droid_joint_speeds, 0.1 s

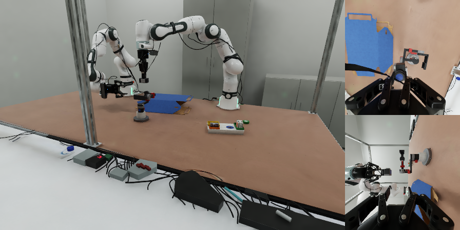R joints -7 30 16 -130 90 97 -71, 442 -182 176, -7 100 1, 2 1 -100, 60. L joints -63 28 16 -77 -6 104 -151, 460 0 299, 2 1 -100, 97 26 3, 33. Camera 1665 804 487, -85 -41 -32, -43 90 0

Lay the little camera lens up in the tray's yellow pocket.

[0.00, 0.00, 0.00, 0.00, 0.00, 0.00, 0.00, 0.33, 0.07, -0.12, 0.04, -0.19, 0.00, 0.07, 0.11, 1.00]
